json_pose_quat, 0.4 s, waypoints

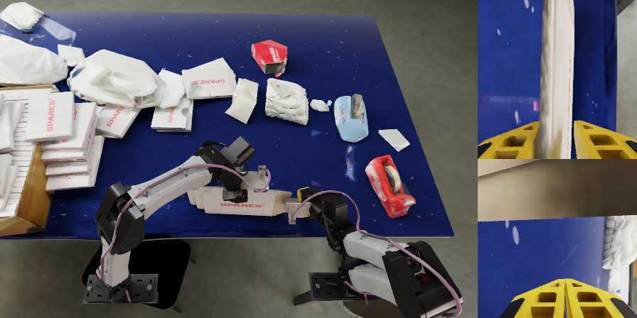R 287 -228 69, 78 36 -51, 54 0 84, 0. L 258 -31 136, -1 -38 -92, -100 1 1, 22. Camera -93 4 977, 49 -2 -87, -1 -100 2
{"right": {"position": [0.287, -0.228, 0.069], "rotation": [0.218, 0.547, 0.674, 0.445], "gripper": 0.000}, "left": {"position": [0.258, -0.031, 0.136], "rotation": [0.142, 0.691, -0.696, 0.134], "gripper": 0.022}}

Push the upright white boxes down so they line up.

{"right": {"position": [0.282, -0.199, 0.070], "rotation": [0.217, 0.548, 0.674, 0.445]}, "left": {"position": [0.257, -0.022, 0.137], "rotation": [0.142, 0.690, -0.697, 0.133]}}
